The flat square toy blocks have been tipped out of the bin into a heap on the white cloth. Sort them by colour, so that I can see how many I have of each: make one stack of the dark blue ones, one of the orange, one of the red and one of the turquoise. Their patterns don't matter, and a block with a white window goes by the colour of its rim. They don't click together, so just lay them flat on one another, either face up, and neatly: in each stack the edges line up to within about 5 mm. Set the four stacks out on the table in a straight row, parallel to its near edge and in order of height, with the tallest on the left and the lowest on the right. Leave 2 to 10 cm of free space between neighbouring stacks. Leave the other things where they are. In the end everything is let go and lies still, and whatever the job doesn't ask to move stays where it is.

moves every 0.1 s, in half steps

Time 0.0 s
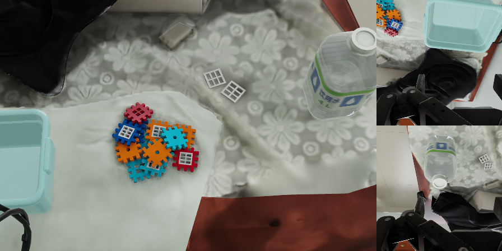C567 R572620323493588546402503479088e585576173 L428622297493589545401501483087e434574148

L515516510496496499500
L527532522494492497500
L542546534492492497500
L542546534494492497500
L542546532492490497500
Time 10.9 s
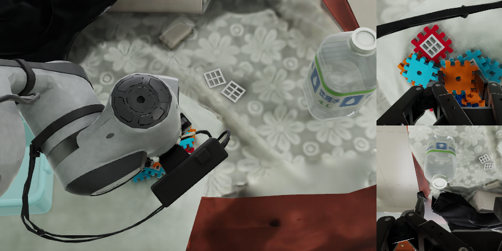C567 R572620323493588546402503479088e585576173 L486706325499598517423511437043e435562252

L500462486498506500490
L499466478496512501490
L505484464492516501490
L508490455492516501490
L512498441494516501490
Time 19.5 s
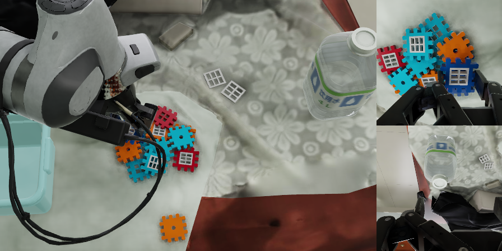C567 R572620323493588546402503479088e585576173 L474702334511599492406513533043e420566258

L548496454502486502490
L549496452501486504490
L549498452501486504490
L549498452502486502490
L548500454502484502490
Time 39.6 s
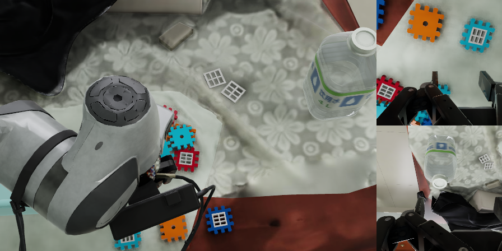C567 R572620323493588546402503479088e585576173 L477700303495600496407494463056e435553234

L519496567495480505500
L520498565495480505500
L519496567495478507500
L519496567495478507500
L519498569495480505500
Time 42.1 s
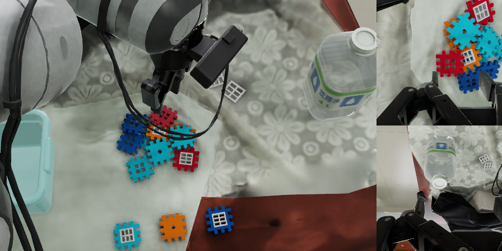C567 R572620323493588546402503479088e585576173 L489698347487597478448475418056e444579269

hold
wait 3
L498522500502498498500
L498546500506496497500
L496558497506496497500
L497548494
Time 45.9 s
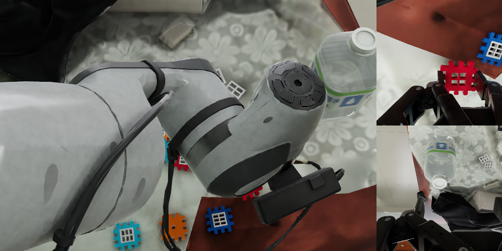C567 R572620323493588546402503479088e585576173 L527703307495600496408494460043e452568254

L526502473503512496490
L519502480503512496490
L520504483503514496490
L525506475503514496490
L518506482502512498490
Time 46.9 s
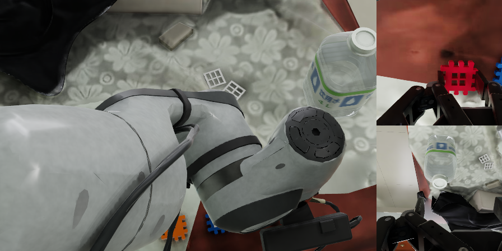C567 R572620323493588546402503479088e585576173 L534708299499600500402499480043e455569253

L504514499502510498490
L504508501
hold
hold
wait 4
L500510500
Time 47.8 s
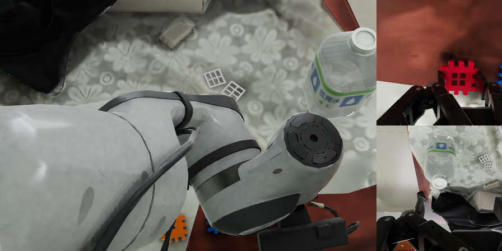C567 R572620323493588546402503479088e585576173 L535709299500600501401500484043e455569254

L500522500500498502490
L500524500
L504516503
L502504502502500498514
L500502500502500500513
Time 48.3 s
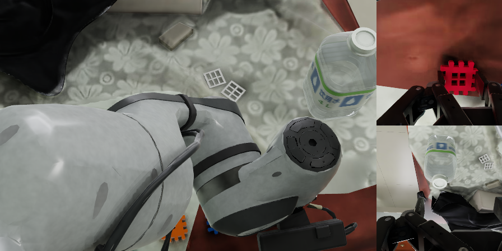C567 R572620323493588546402503479088e585576173 L535713299500600501402500483043e457571255

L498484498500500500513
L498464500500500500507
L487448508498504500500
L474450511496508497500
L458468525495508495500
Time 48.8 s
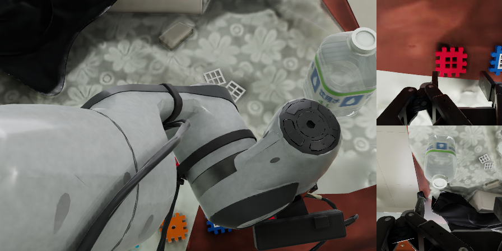C567 R572620323493588546402503479088e585576173 L532703302501600501401501486056e452566252

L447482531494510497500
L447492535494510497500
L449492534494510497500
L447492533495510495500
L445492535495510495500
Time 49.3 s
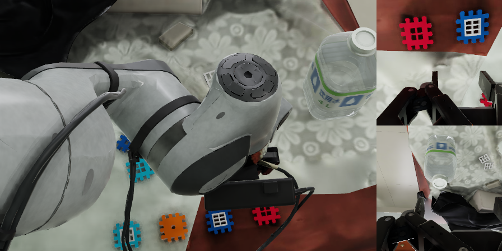C567 R572620323493588546402503479088e585576173 L519701311503600497400503494056e445564252

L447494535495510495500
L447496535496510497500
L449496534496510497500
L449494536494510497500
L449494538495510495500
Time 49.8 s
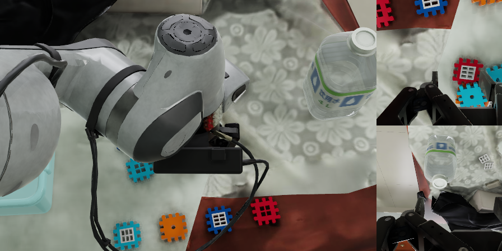C567 R572620323493588546402503479088e585576173 L503700322505600494400505503056e437564255

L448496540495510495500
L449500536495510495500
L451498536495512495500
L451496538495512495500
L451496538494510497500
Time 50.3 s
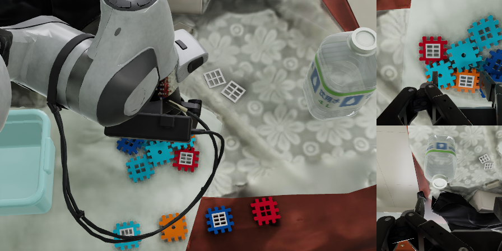C567 R572620323493588546402503479088e585576173 L488699333507599489401509513056e431566258

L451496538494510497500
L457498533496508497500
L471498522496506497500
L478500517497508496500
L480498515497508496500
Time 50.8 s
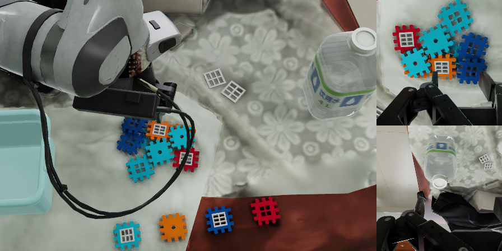C567 R572620323493588546402503479088e585576173 L479698340508599486403511520056e427568261

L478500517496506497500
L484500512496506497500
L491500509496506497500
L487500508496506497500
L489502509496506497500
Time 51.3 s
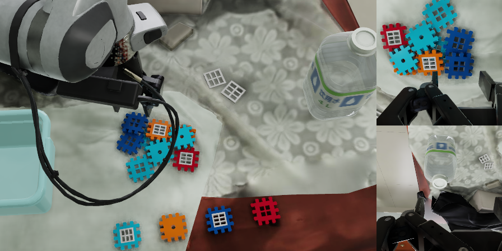C567 R572620323493588546402503479088e585576173 L475698343509598483404513524056e424570263

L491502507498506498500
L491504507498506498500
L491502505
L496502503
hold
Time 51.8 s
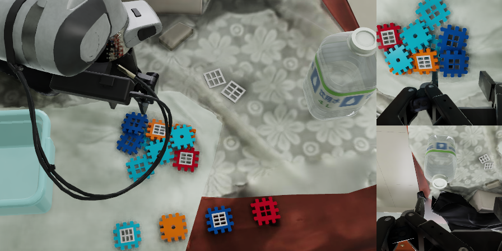C567 R572620323493588546402503479088e585576173 L473699344510598482405514527056e423571264

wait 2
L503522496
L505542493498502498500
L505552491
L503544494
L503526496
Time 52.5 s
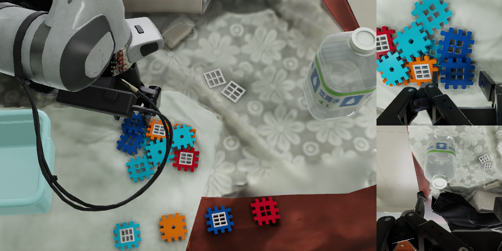C567 R572620323493588546402503479088e585576173 L474708342511598481405516528056e423574267

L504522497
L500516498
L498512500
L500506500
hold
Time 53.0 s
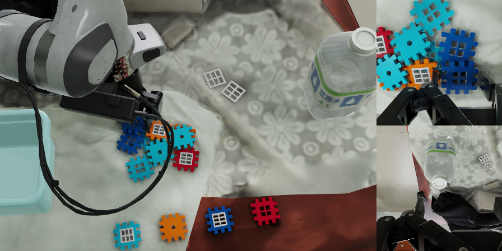C567 R572620323493588546402503479088e585576173 L474711342511598481405516528056e423576269

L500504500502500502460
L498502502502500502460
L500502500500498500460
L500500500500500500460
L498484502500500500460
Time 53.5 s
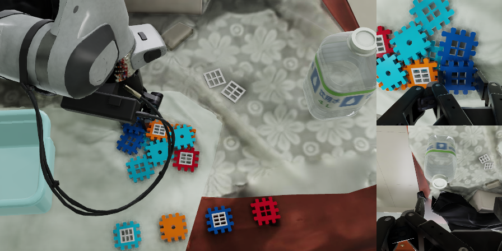C567 R572620323493588546402503479088e585576173 L474711342510598482405515528043e424575268

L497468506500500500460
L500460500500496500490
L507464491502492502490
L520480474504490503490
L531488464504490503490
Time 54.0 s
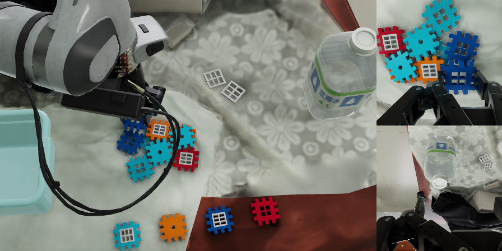C567 R572620323493588546402503479088e585576173 L476704340509598484403513523043e425570263

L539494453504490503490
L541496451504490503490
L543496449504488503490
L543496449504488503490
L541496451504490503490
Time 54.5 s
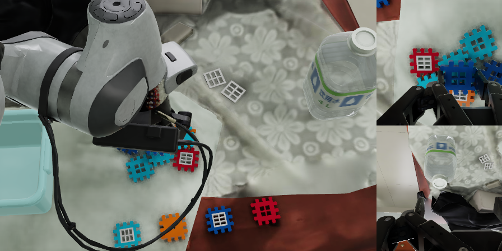C567 R572620323493588546402503479088e585576173 L487703327508599488401510514043e431565257

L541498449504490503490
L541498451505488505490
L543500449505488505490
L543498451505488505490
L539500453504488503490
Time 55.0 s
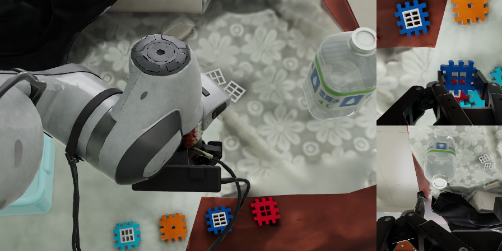C567 R572620323493588546402503479088e585576173 L499703313506600492400506503043e437561250

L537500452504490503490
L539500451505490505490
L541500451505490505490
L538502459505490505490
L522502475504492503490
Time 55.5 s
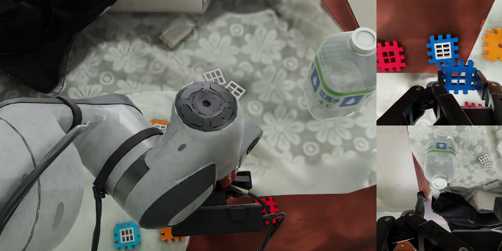C567 R572620323493588546402503479088e585576173 L509703301504600496400503495043e442559246

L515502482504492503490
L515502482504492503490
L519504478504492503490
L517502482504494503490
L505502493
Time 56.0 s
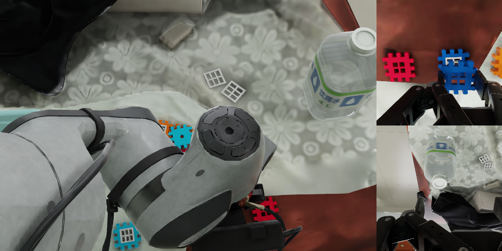C567 R572620323493588546402503479088e585576173 L513704296502600499401502489043e445559244

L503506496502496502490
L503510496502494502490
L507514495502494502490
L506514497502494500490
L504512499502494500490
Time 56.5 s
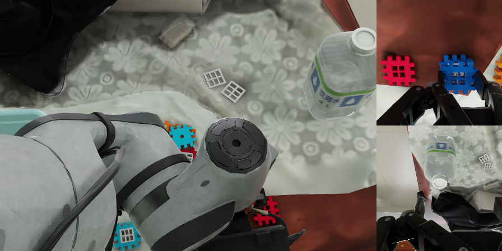C567 R572620323493588546402503479088e585576173 L514706295501600500401501484043e446560245

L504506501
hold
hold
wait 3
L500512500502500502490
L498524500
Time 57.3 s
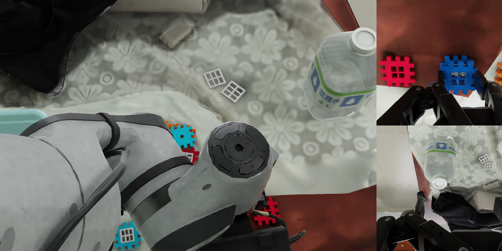C567 R572620323493588546402503479088e585576173 L514708295500600501401500483043e447561245

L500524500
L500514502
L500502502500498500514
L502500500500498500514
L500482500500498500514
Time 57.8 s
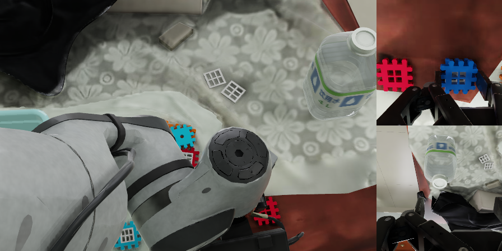C567 R572620323493588546402503479088e585576173 L514710295500600501402500482053e448562247

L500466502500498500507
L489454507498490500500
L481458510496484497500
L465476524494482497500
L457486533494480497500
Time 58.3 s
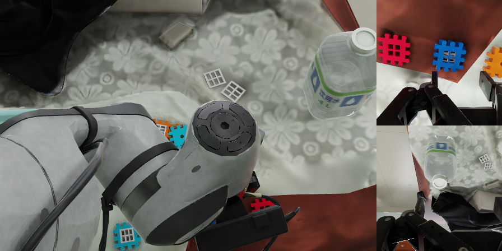C567 R572620323493588546402503479088e585576173 L509702299501600499405500469056e444558242

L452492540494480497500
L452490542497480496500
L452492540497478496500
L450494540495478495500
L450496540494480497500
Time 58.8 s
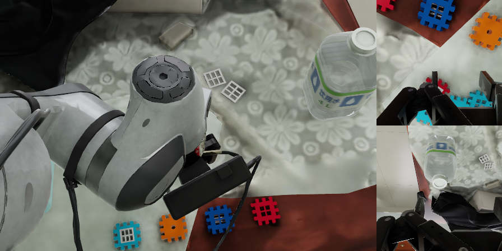C567 R572620323493588546402503479088e585576173 L496700311504600496413502450056e439558243

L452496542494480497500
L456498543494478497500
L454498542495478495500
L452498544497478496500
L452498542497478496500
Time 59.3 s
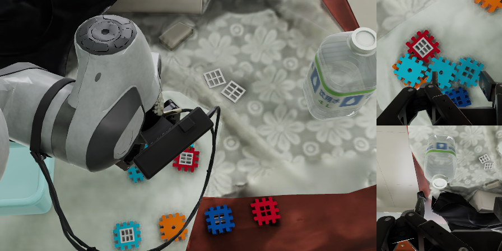C567 R572620323493588546402503479088e585576173 L482699323508599494426502433056e435559247

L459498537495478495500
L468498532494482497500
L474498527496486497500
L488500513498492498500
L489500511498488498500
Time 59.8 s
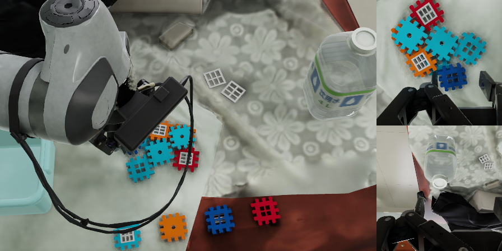C567 R572620323493588546402503479088e585576173 L475699329511599493436501423056e433560250

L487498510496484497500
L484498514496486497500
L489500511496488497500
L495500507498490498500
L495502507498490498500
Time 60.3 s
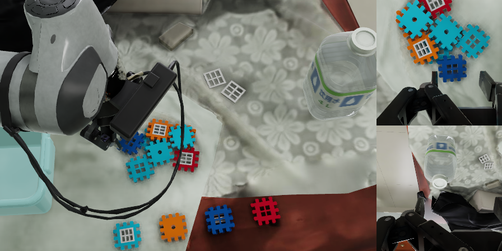C567 R572620323493588546402503479088e585576173 L472699332513599492445500416056e432561251

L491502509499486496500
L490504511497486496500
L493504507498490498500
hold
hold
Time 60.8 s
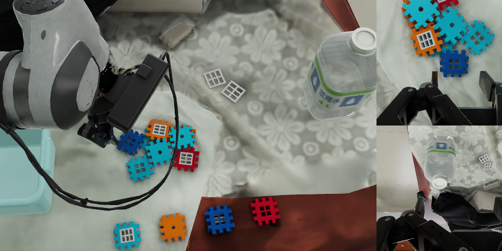C567 R572620323493588546402503479088e585576173 L470700334515598492453500412056e431562252

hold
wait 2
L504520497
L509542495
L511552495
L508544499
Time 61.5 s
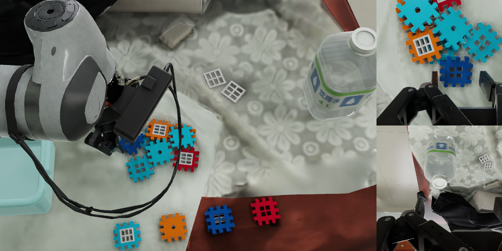C567 R572620323493588546402503479088e585576173 L472708333516598492453500412056e432564256

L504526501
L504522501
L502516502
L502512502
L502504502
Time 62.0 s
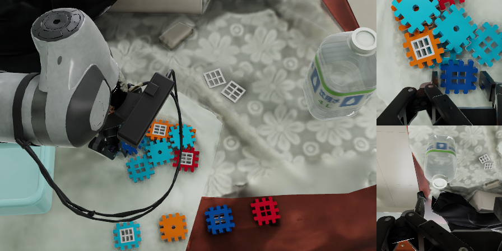C567 R572620323493588546402503479088e585576173 L472712333516598492453500412056e432566259

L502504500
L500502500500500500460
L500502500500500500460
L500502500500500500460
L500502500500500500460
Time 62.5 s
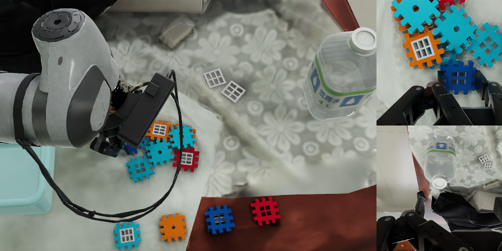C567 R572620323493588546402503479088e585576173 L472712333516598492453500412043e432567259

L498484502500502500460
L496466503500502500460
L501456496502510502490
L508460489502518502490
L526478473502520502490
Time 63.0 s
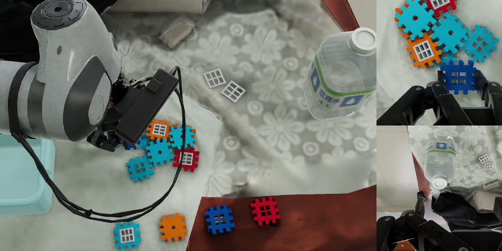C567 R572620323493588546402503479088e585576173 L474704332514599492445501416043e433563254

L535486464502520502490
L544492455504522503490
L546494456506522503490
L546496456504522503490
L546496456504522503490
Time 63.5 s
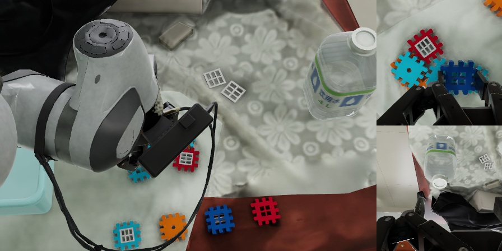C567 R572620323493588546402503479088e585576173 L486703321510599493429502430043e437560249

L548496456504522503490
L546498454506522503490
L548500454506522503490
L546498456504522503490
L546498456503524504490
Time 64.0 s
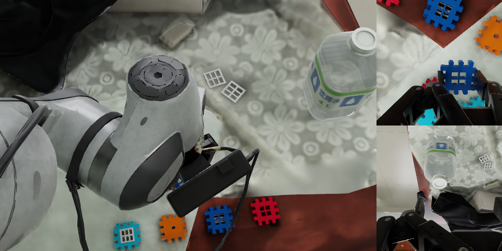C567 R572620323493588546402503479088e585576173 L498703310507600495417503445043e441559245

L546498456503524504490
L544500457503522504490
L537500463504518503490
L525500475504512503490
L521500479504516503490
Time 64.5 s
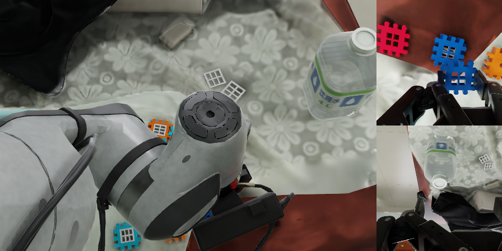C567 R572620323493588546402503479088e585576173 L509703299503600497407501464043e445558243

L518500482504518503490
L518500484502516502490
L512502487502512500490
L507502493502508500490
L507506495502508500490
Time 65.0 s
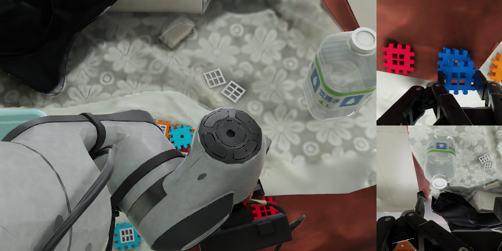C567 R572620323493588546402503479088e585576173 L513703296501600499403501475043e446559242

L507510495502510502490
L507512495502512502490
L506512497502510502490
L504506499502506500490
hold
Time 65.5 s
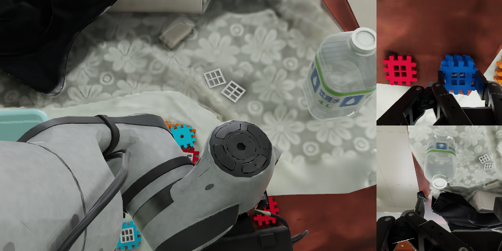C567 R572620323493588546402503479088e585576173 L515706295500600501401500483043e448560243

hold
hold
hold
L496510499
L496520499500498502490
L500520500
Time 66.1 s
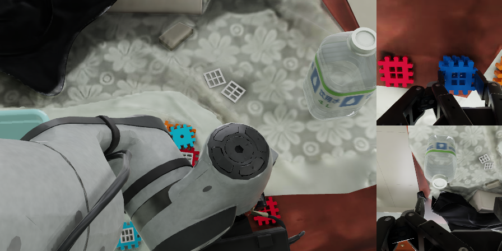C567 R572620323493588546402503479088e585576173 L514708295500600501402500482043e448560244

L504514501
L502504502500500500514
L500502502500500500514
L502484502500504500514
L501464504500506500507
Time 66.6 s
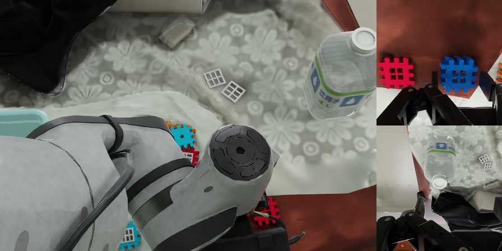C567 R572620323493588546402503479088e585576173 L514709295500600501401500483057e449561245

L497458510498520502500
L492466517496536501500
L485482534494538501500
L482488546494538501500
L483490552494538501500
